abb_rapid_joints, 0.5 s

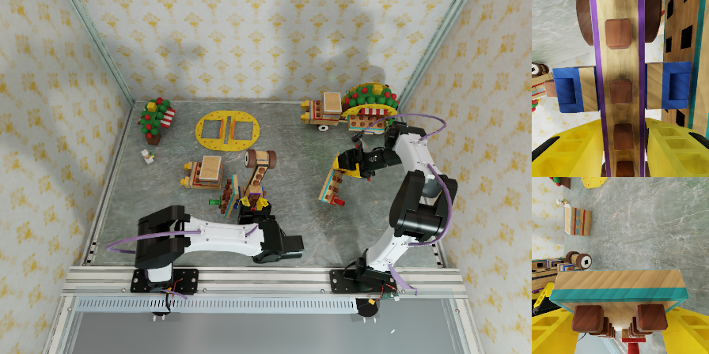R joints -13 99 77 -74 -51 -23, 314 -243 163, 10 78 -62, 17 -63 -76, 63. L joints -79 103 70 -69 -74 93, 196 37 174, 95 19 -27, -11 96 27, 31. Camera -165 3 954, 49 -1 -87, 0 -100 1
T_ROB_R: MoveAbsJ [-13.4,99.4,76.7,-73.8,-51.4,-22.8], vmax, fine, tool0;
T_ROB_R: g_MoveTo 63.0;
T_ROB_L: MoveAbsJ [-79.0,103.2,69.5,-69.0,-73.9,92.9], vmax, fine, tool0;
T_ROB_L: g_MoveTo 31.2;

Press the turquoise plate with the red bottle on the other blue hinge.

T_ROB_R: MoveAbsJ [-6.0,92.8,65.6,-61.7,-61.3,-41.2], vmax, fine, tool0;
T_ROB_R: g_MoveTo 21.7;
T_ROB_L: g_MoveTo 0.0;
